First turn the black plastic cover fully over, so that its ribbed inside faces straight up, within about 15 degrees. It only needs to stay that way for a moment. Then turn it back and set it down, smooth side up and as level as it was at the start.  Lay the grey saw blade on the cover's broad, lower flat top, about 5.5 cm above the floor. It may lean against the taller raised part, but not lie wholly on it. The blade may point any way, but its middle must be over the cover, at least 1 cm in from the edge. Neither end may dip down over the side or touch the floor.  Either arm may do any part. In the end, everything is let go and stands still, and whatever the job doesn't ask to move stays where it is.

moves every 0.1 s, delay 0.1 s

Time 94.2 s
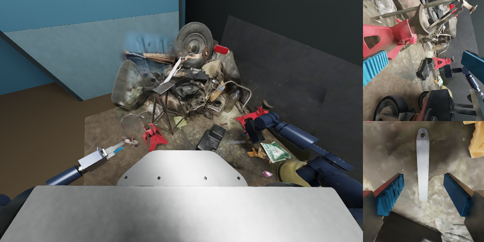C557 R635702335500600500506500400051e647606269 L420639299563532570549413497092e343584187 E500558

R492530501
R494529500
R497525500501500500493
R498521500501500500493
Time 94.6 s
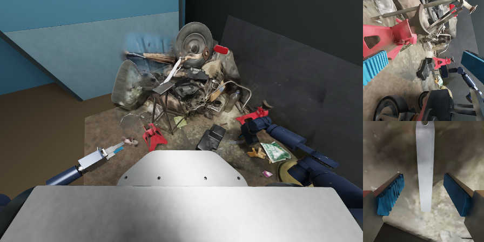C557 R633714335500600500505500400049e641609272 L420639299563532570549413497092e343584187 E500558

R499515499
R498510500
R500507500
R500505500
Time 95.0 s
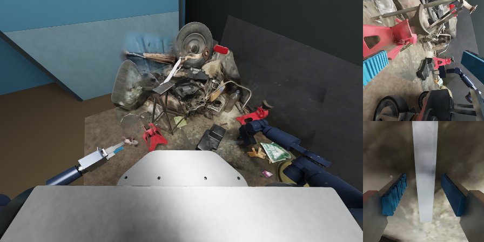C557 R632720335500600501505501400045e637611273 L420639299563532570549413497092e343584187 E500558

R500502500500500500460
R499501500500500500460
R500501500500500500473
R500500500500500500476
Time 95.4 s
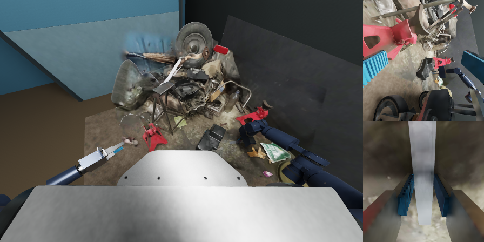C557 R632721335500600501505501400025e637611273 L420639299563532570549413497092e343584187 E500558

R500500500500500500476
R500500500500500500476
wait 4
R497481500
R494462499
R496456499
R494455499
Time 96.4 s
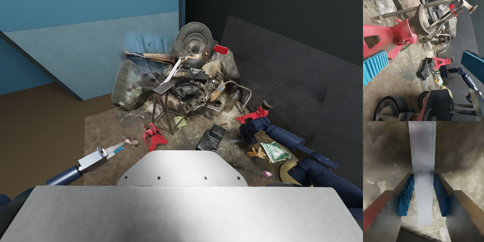C557 R629711334500600500506500400025e642609271 L420639299563532570549413497092e343584187 E500558

R484457498500501500490
R474459497501501501490
R459471496502501502490
R449482495502502503490
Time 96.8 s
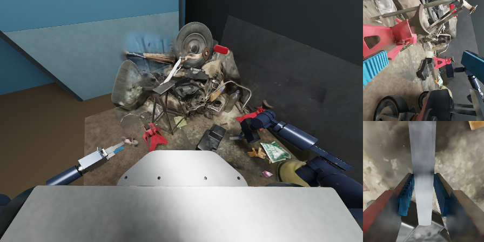C557 R622695333499600501504501400025e647606269 L420639299563532570549413497092e343584187 E500558

R441492493502502503490
R438499492503502503490
R436501492503501504490
R436500493503502504490
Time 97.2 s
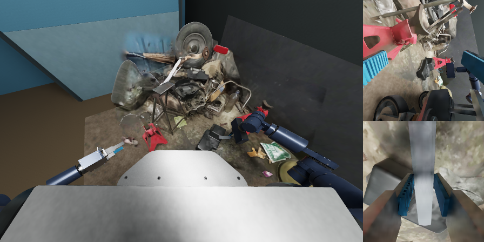C557 R596689332494600506499506400025e640610271 L420639299563532570549413497092e343584187 E500558

R437501493503502503490
R439503493502501503490
R448510494
R455516495501500501490
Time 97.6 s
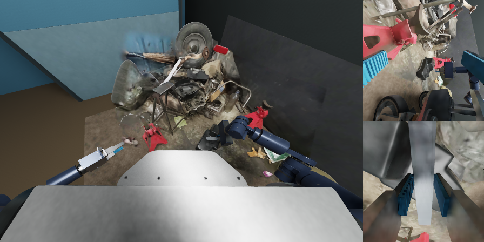C557 R573690330490599510496509401025e629615273 L420639299563532570549413497092e343584187 E500558

R475511497
R493503498
hold
hold
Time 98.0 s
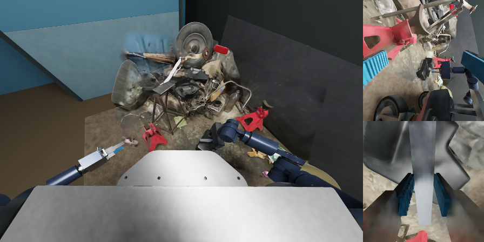C557 R561694328489599510496510401025e620617273 L420639299563532570549413497092e343584187 E500558

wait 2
R500511499
R500521498500501500490
R500523497
R499522496500501500490
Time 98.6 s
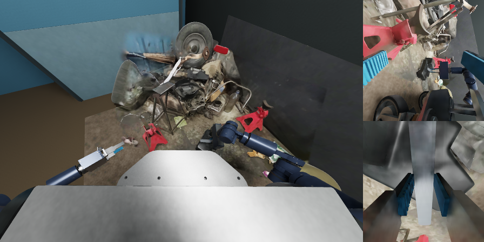C557 R562699328490599510494510401025e620618272 L420639299563532570549413497092e343584187 E500558

R499517498
R499512500
R499507501
R499505500
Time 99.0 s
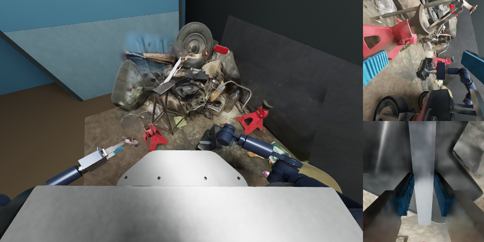C557 R562706327490599511494510401025e619619271 L420639299563532570549413497092e343584187 E500558

R500502500
hold
R500500500500500500520
R499501500500500500520
